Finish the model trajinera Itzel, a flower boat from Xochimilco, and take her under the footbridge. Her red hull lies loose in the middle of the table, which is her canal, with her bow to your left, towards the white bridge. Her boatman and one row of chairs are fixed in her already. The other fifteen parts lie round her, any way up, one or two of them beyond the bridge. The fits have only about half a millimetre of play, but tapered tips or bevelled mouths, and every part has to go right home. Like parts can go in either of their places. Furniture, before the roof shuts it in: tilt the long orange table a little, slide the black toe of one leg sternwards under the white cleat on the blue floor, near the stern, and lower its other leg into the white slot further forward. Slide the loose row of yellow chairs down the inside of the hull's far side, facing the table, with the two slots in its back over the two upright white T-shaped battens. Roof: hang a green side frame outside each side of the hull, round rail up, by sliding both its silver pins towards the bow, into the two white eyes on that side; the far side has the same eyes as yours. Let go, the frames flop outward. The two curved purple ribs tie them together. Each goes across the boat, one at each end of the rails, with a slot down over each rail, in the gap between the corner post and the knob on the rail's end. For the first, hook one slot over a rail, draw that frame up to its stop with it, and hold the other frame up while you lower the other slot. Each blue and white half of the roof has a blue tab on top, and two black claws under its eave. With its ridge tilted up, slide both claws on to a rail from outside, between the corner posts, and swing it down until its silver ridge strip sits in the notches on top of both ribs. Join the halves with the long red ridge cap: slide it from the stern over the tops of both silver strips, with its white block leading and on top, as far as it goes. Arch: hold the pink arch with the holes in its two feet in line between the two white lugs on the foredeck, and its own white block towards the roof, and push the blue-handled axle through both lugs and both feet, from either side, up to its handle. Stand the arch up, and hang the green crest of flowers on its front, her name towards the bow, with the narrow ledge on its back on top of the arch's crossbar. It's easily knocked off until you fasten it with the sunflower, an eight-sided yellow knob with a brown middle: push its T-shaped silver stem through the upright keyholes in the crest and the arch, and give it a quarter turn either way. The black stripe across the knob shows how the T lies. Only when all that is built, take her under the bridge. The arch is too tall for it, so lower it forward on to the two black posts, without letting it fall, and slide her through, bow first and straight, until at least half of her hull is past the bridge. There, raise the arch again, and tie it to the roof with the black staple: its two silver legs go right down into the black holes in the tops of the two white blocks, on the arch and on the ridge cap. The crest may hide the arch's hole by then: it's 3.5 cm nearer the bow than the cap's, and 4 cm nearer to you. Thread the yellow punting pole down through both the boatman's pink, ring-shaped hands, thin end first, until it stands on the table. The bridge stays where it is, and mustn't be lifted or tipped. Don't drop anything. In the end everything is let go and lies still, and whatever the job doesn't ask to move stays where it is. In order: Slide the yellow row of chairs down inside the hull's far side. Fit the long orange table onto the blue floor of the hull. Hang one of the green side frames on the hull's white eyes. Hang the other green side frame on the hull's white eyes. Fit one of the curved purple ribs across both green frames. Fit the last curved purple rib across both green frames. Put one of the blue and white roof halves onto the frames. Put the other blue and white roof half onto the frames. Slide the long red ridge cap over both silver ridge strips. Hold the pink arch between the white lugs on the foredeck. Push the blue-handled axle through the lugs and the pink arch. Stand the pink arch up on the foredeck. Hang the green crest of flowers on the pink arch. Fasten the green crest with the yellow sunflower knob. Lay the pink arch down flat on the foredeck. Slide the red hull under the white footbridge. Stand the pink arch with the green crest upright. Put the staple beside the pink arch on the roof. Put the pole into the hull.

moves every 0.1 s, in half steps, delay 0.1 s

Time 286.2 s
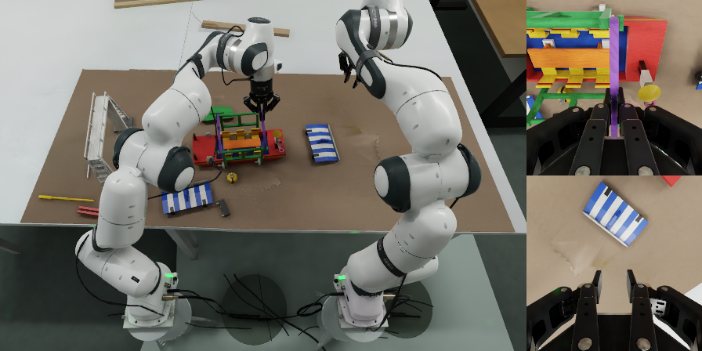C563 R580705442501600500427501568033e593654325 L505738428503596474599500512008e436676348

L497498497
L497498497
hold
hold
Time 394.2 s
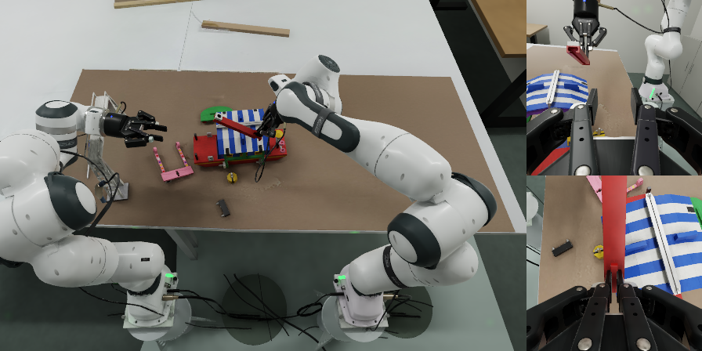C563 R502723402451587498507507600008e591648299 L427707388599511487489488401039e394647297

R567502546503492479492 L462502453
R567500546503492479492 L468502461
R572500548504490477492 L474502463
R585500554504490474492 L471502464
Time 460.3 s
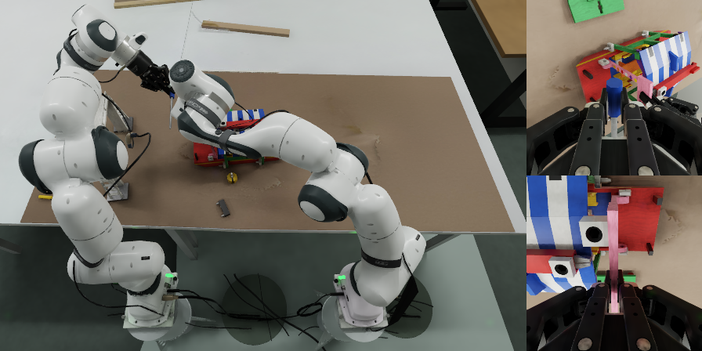C563 R455737423503596527401506490009e548677333 L425722444561578484579438501016e398659338

L559542533506496490490
L564552543508496488490
L550548537505496491490
L544556541504496493490
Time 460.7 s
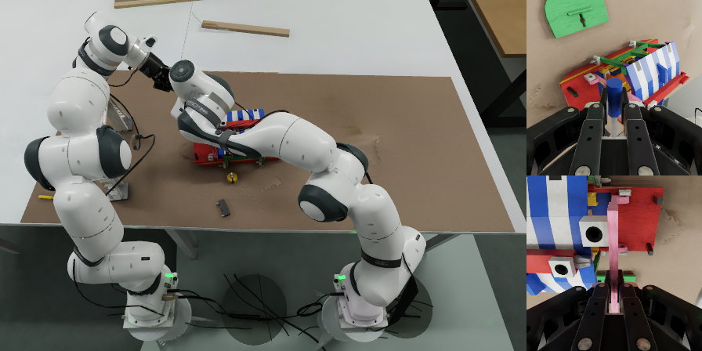C563 R455737423503596527401506490009e548677333 L435727449566574486574433499016e399661340

L535562547501498493490
L536570556501498493490
L527558551
L518564556498498496490
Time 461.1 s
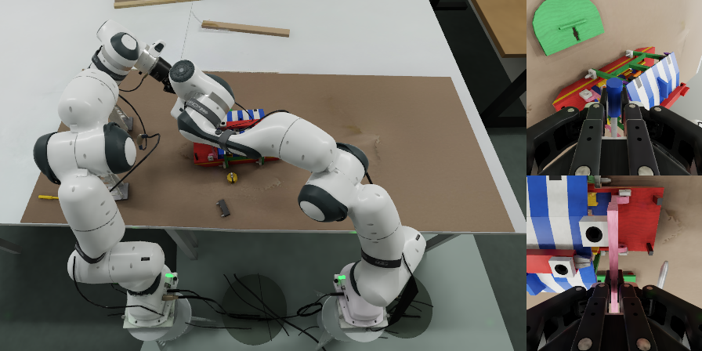C563 R455737423503596527401506490009e548677333 L440735454570570486570429499016e399665346

L509568559496500499490
L503576566494500498490
L502564555
L502566552491500498490
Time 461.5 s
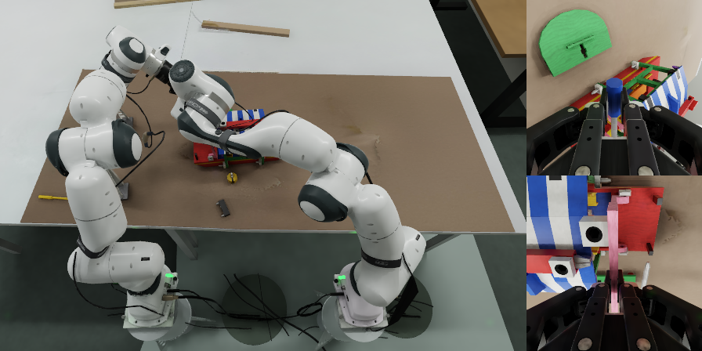C563 R455737423503596527401506490009e548677333 L442743460571569485569428499016e399672353

L502568552491500498490
L500570554490500499490
L501554544490500499490
L505552539492498501490
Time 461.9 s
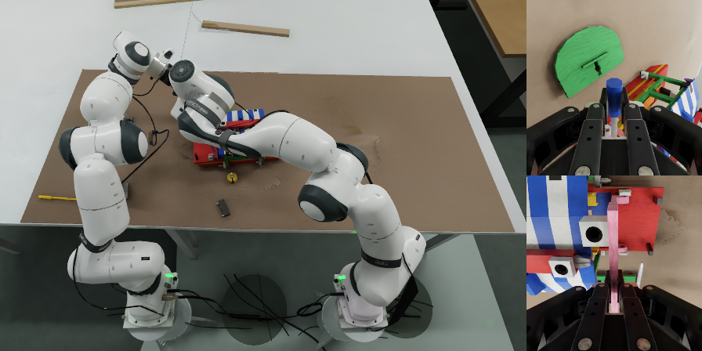C563 R455737423503596527401506490009e548677333 L442755467572566482568426500016e398684363

L508546536490496502490
L511542533490496502490
L510532525492496503490
L515528519492494506490
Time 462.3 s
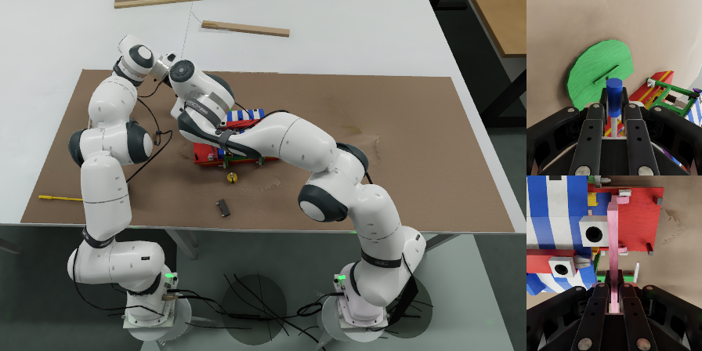C563 R455737423503596527401506490009e548677333 L442762472573565480567426502016e398693368

L516522512493494507490
L517520507493492507490
L516516506495494509490
L517516507495492509490
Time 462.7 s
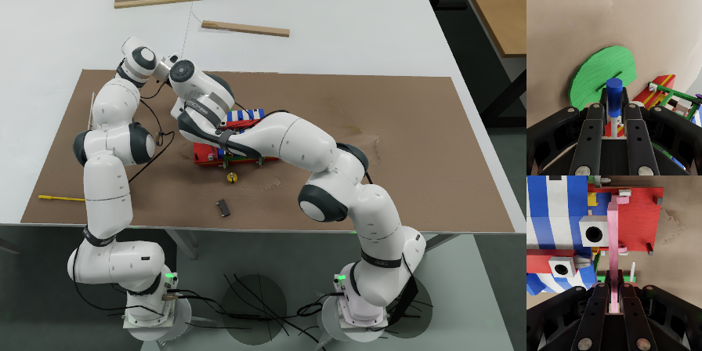C563 R455737423503596527401506490009e548677333 L444765473573565480567425503016e398697370

L519518509496492510490
L519522509495490512490
L520524507495490512490
L514522505496492510490
